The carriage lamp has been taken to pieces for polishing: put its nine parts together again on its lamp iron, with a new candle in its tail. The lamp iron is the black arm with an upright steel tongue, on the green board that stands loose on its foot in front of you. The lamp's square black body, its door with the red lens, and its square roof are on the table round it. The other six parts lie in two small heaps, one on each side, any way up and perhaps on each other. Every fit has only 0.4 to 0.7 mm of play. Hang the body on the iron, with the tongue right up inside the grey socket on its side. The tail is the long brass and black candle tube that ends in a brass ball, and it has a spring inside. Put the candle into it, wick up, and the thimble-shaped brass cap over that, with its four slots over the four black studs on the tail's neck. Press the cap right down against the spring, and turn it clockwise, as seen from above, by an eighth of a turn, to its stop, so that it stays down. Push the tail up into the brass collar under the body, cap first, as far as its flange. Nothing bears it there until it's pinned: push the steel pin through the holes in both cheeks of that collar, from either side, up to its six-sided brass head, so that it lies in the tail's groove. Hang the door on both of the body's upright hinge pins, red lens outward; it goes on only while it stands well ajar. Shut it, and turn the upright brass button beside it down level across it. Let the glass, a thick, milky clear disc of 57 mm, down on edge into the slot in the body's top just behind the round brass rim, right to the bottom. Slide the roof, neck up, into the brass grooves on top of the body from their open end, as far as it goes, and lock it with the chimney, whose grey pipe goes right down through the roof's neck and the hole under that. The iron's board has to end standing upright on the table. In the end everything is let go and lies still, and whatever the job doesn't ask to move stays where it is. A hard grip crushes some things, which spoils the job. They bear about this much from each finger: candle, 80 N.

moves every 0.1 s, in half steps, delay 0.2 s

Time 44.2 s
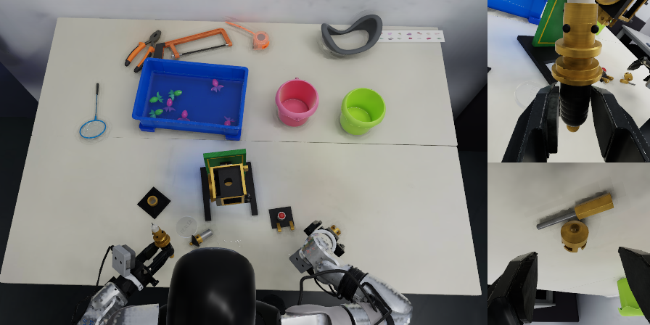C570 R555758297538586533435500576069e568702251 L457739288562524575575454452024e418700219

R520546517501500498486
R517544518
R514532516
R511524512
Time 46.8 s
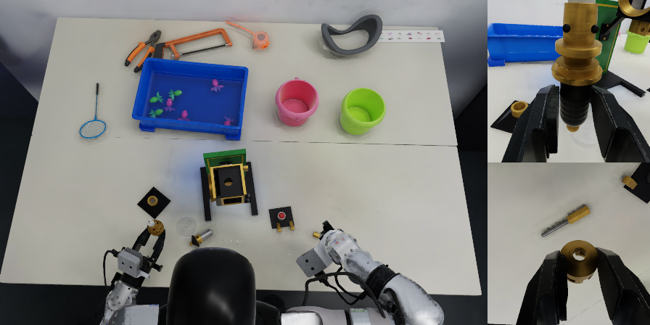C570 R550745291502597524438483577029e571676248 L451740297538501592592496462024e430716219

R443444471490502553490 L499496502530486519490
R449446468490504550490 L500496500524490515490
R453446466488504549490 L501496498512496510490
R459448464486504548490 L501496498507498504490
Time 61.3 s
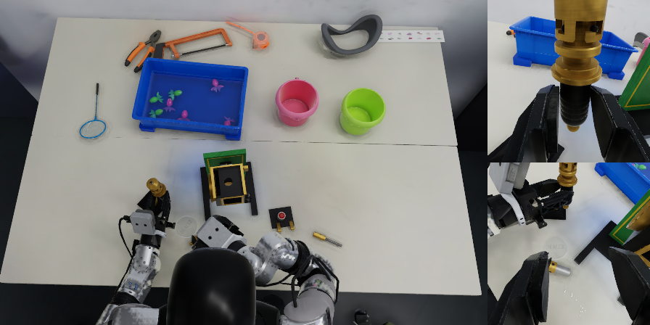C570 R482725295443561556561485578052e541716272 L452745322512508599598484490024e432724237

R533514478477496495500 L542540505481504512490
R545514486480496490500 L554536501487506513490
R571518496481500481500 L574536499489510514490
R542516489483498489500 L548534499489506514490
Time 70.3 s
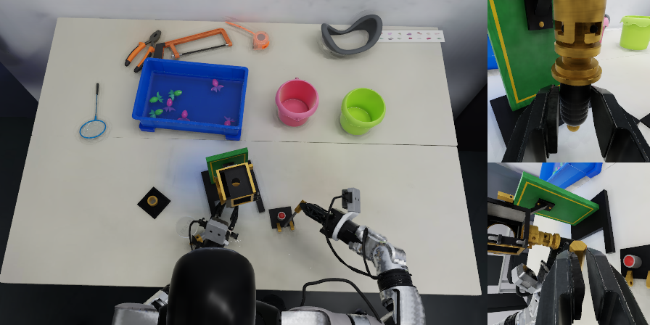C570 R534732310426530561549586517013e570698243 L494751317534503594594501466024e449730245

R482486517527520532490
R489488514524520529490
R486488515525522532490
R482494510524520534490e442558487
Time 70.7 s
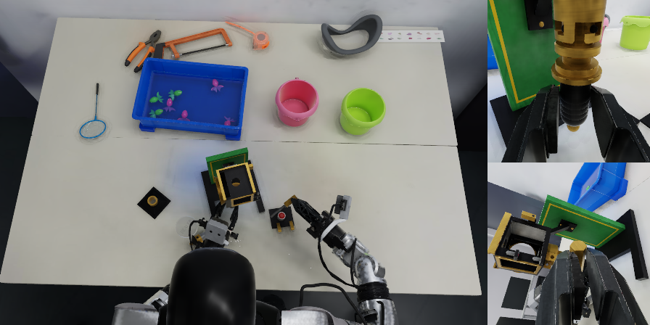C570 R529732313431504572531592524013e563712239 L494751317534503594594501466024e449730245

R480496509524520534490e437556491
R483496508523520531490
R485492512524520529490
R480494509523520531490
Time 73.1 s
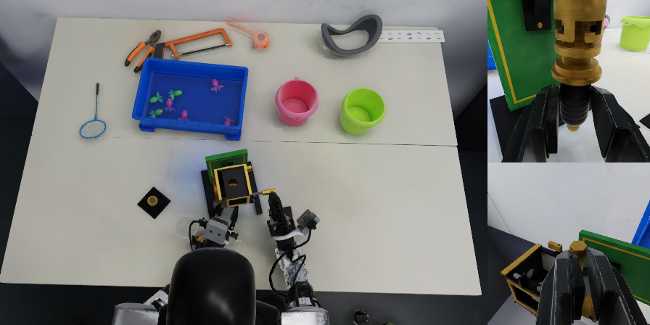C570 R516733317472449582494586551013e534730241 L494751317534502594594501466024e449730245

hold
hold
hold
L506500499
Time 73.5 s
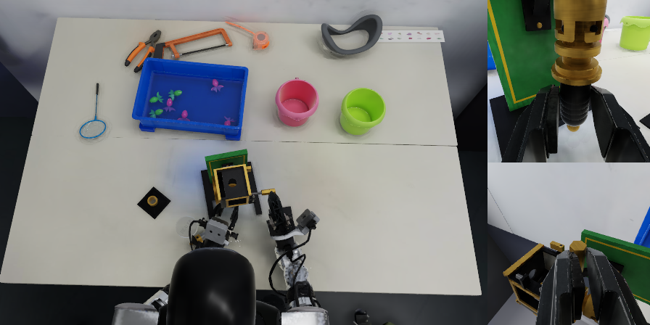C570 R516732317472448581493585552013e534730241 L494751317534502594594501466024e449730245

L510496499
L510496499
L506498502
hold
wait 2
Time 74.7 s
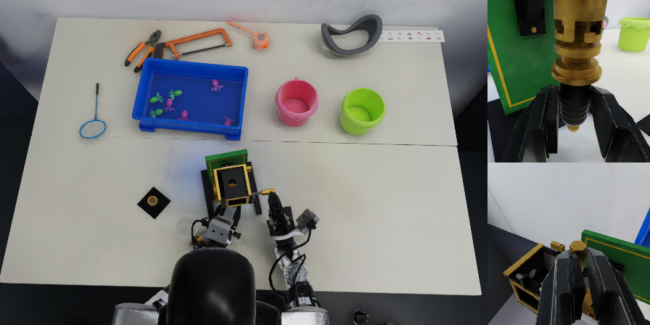C570 R516732317472448581493585552013e534730241 L496750317534503594594501465024e450730245

L498488499
L498490499
L500492500
L499492502
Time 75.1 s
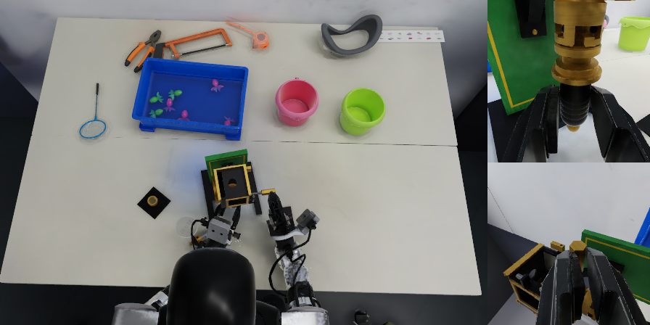C570 R516732317472448581493585552013e534730241 L495749317534504594594501466024e449730244

L499494502
L500492500
L500492500
L500494500
L502494501
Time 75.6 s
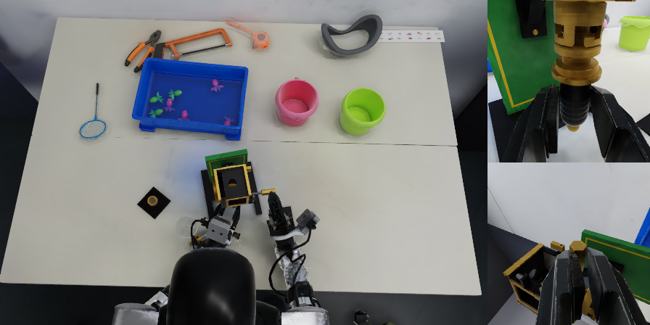C570 R516732317472448581493585552013e534730241 L495749317534504594594501466024e449730244

L501496503
L501496503
L499496502
L499496502
L499496502
L501496503
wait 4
L500500500
L500504500
hold
hold
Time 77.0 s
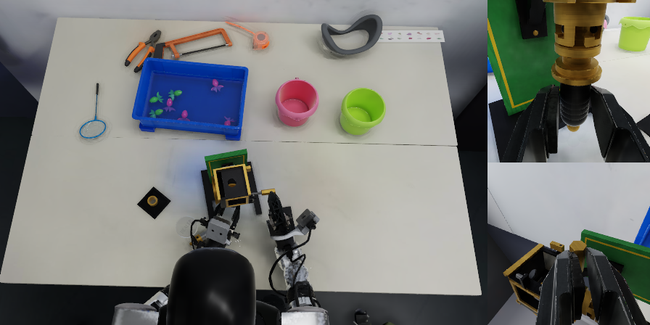C570 R516732317472448581493585552013e534730241 L495749317534503594594501466024e449730244

L501500498
L501498498
L501496498
L499494497
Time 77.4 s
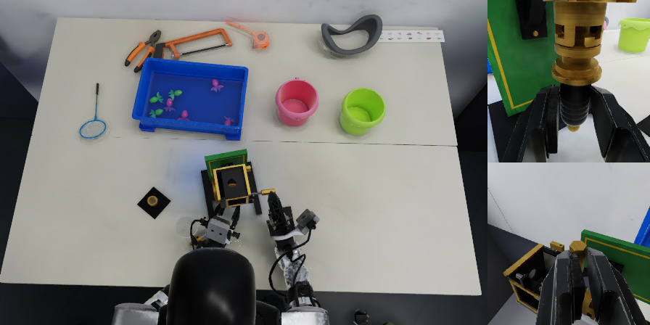C570 R516732317472448581493585552013e534730241 L495749317535503594594501465024e449730245

L500494500
L500494500
L500494500
L500494500
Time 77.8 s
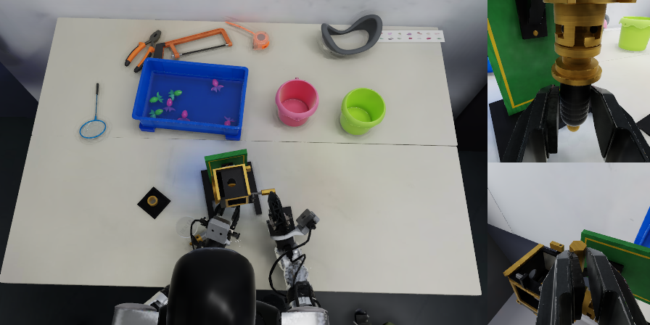C570 R516732317472448581493585552013e534730241 L495749317534504594594501466024e449730244

L500496500
L500494500
L500494500
L500496500
hold
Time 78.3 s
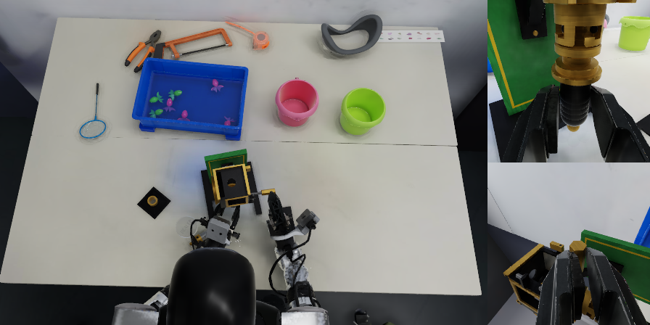C570 R516732317472448581493585552013e534730241 L495748317534504594594501466024e449730244

hold
L500504500
L500510500
L500510500
L501516498
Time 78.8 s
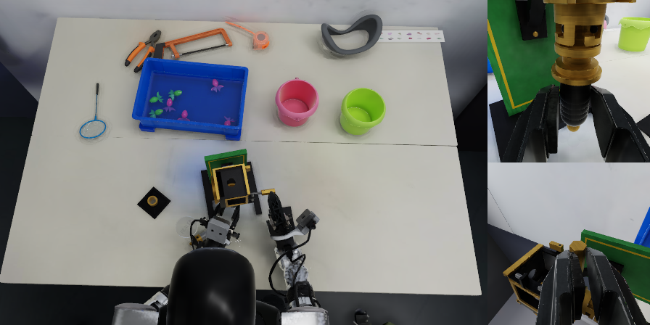C570 R516732317472448581493585552013e534730241 L495748317534503594594501465024e449730244

L501520498
L501520498
L499520497
L498518496495500504490
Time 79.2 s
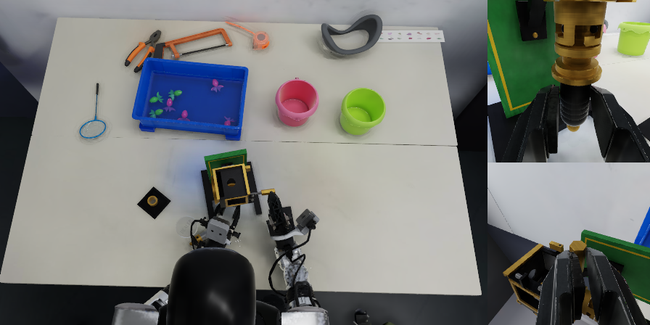C570 R516732317472448581493585552013e534730241 L495748318534500594594500466024e450730245

L498518496495500504490
L498518496494500506490
L499518497494500506490
L499516497495500504490
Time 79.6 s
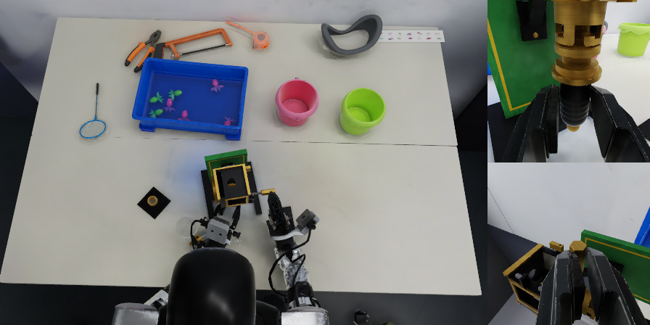C570 R516732317472448581493585552013e534730241 L495748318535500594594499465024e450730245

L499516497495500504490
L499512497
L498508499
L498508499
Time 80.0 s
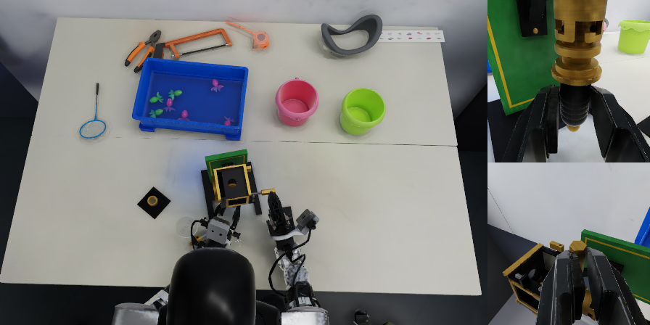C570 R516732317472448581493585552013e534730241 L495749318534501594594500466024e450730245

L499506497
L498504499
hold
hold
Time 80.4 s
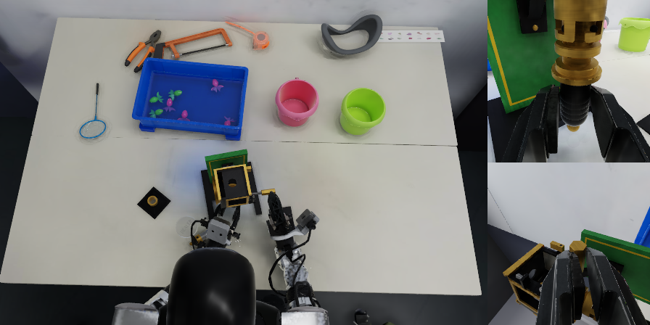C570 R516732317472448581493585552013e534730241 L495750318534502594594500466024e450730245

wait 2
L498498499
L497494498499500502490
L497494498
L500494500
hold
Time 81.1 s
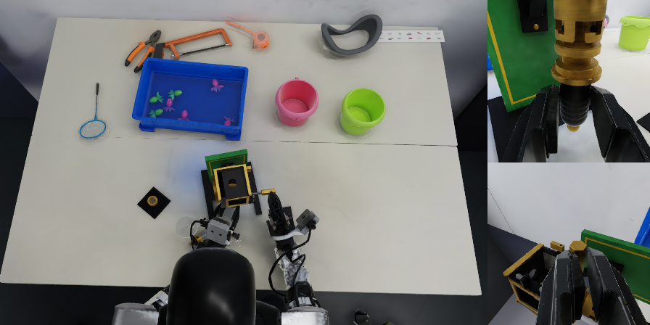C570 R516732317472448581493585552013e534730241 L495750317534503594594501465024e449730245

hold
L500496500
L500494500
L500492500
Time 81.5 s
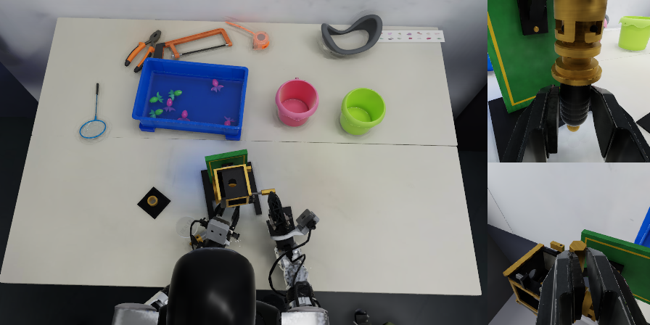C570 R516732317472448581493585552013e534730241 L495750317535503594594501465024e449730245

L500494500
L500492500
L500492500
L500494500
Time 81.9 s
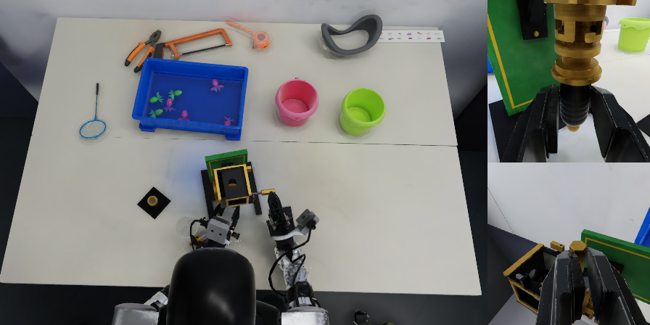C570 R516732317472448581493585552013e534730241 L495748317535503594594501465024e449730244

hold
hold
hold
L498486499
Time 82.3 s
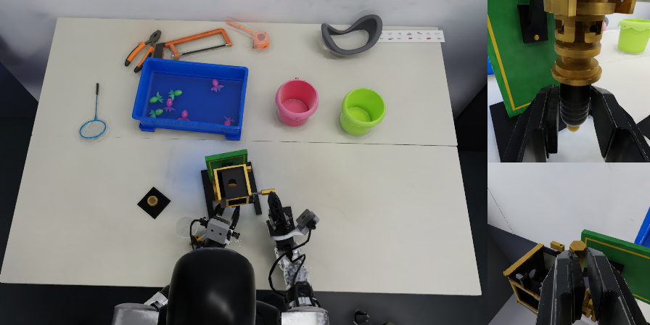C570 R516732317472448581493585552013e534730241 L495748317535503594594501465024e448730244

L498470499
L500464500
L501468503502500501490
L499482502
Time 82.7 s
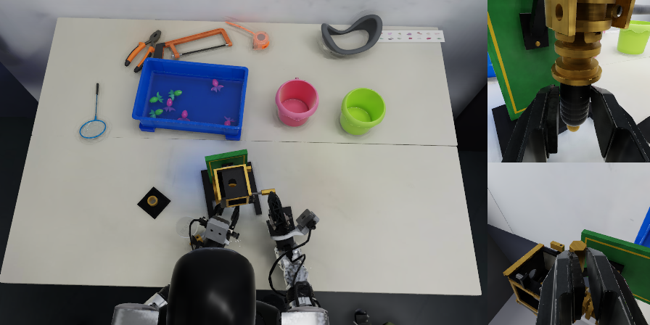C570 R516732317472448581493585552013e534730241 L495745317535503594594501465024e447730243

L499490502
hold
hold
hold
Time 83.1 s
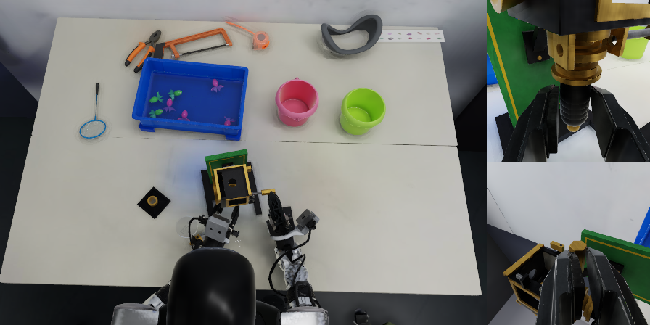C570 R516732317472448581493585552013e534730241 L495742317535503594594502465024e446730243

L500494500
L500488500
L500482500
L500480500
L500486500
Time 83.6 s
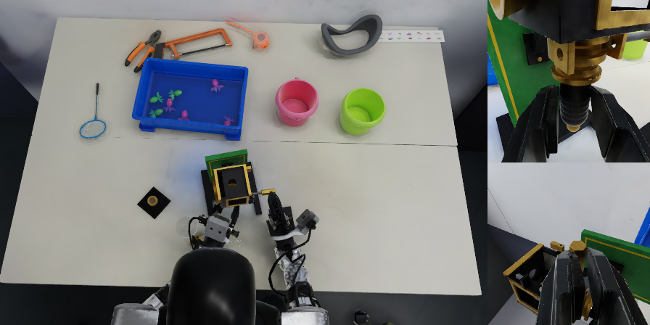C570 R516732317472448581493585552013e534730241 L495741317535503594594502465024e446730242

L500492500
hold
hold
hold
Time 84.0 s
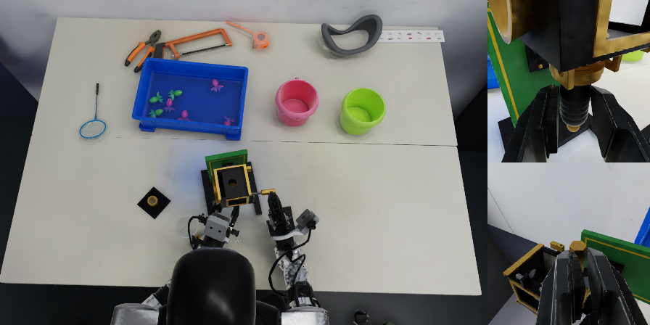C570 R516732317472448581493585552013e534730241 L495739317535503594594503465024e445730242

R504500500
R509500501500498500490
R507498500501494498490
R504498498501492498490
R504500498
R506500499
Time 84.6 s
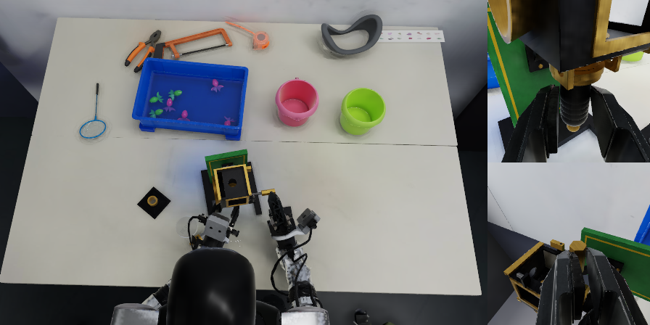C570 R516732317469449580492585552013e535730242 L495739317535503594594502465024e445730242

R504500500
R504500500
R504500500
R504500500
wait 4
R498500499
R496500500
R494500498
R492500497
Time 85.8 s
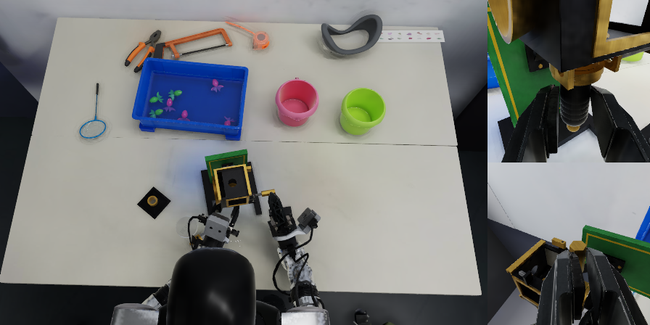C570 R516732317468448579491585552013e536730242 L495739317535503594594502465024e445730242

R489498498
R489498498
R491498499
R494500498
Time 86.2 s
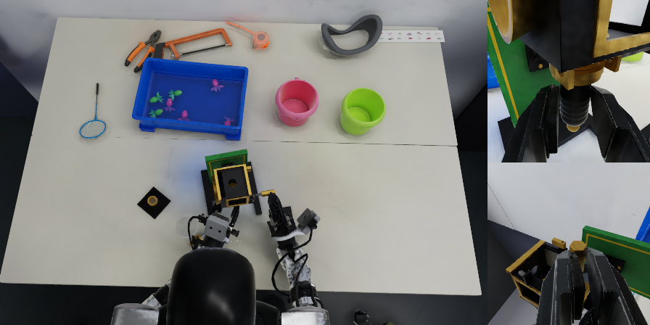C570 R516732317469448580491585552013e536730241 L495739317535503594594502465024e445730242

R494500498
R496500500
hold
hold
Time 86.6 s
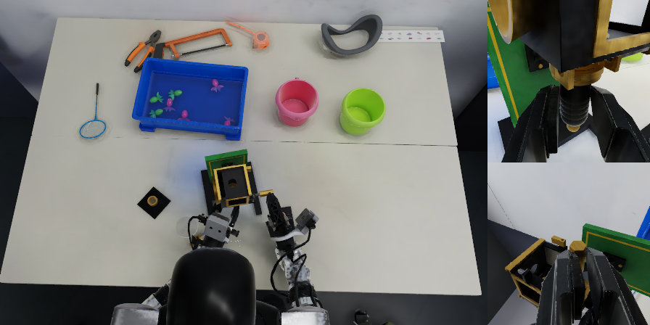C570 R515732317468448580491585552013e535730241 L495739317535503594594502465024e445730242

hold
R485500498
R474500496
R479500496
R481500497
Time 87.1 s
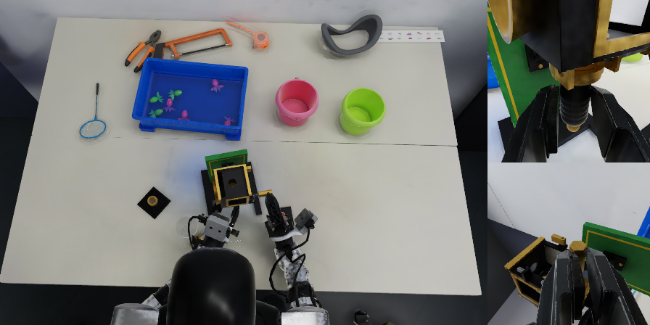C570 R514732316468448579491585552013e535730241 L495739317535503594594502465024e445730242

R482500495
R481500497
R482500498
R483500497
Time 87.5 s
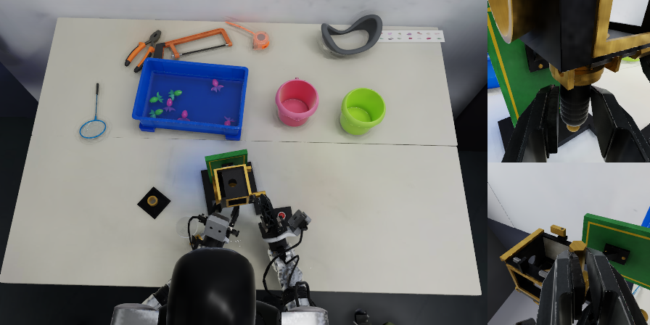C570 R510732316468448579492585552013e532730241 L495739317535503594594502465024e445730242

R483500497
R481500497
R487500499
R494500498
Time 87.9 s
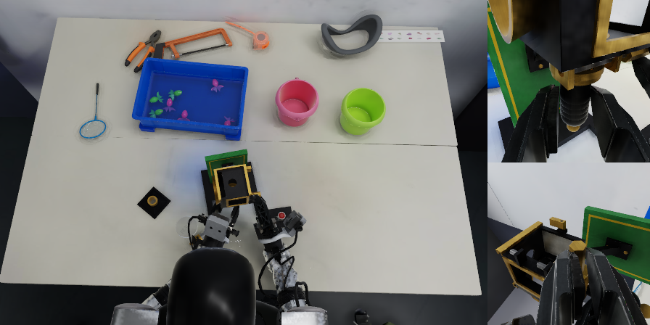C570 R507732315468448580492585552013e531731240 L495739317535503594594502465024e445730242

R496502500
R496502500
R496502500
R496502500
R496502500
R496502500
R496502500
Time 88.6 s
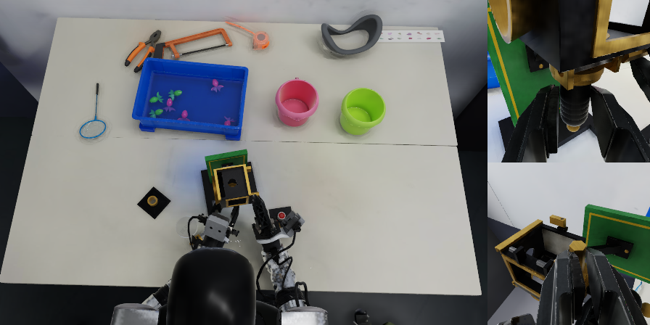C570 R507732315469448580492585552013e530731240 L495739317535503594594502465024e445730242

R496502500
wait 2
R496500502501496498490
R496500502501492498490
R497500501500494504490
R498502499498496511490
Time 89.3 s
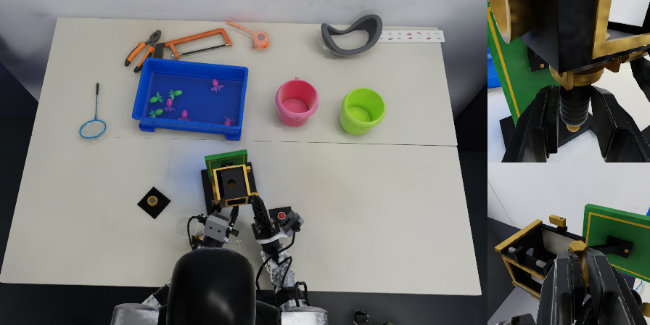C570 R506732315468448579492585552013e530731240 L494739317534503594594502466024e445730242

R498502499498504511490
R499500497498510506490
R506498499500512496490
R506496499502508489490
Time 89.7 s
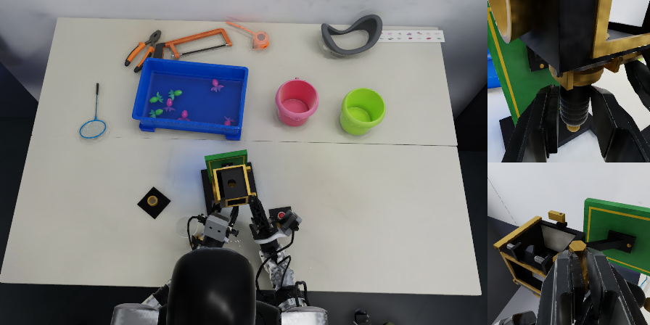C570 R505732315468447579488585552013e530731241 L494739317534503594594502466024e445729242

R504498500502502489490
R506498502502498494490
R506500502500498500490
R504502500500500504490
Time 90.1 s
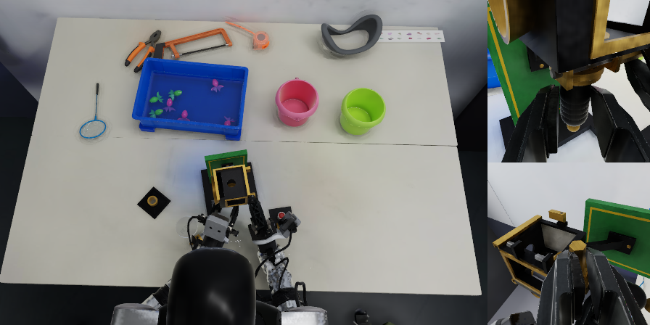C570 R505732315469448579492585552013e529731240 L494739317534503594594502466024e445729242

R504502500
R506502502
R506500502
R506500502
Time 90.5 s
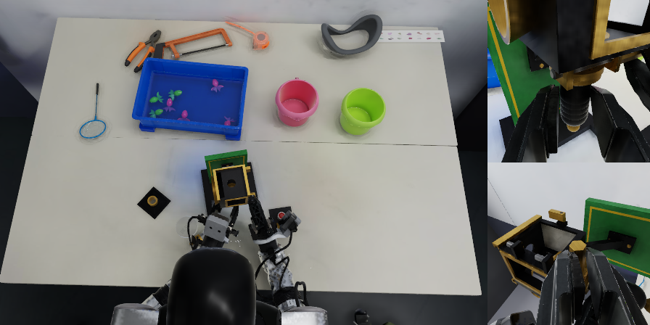C570 R505732315468448579491585552013e529731240 L494739317534504594594502466024e445729242

R506500502
R506500502
R504500500
R504500500
R504500500
hold
R500500500500500500514 L500500500500500500515
R498500499500500500508 L500500500500500500515
R498500499500500500505 L500504500499500502512
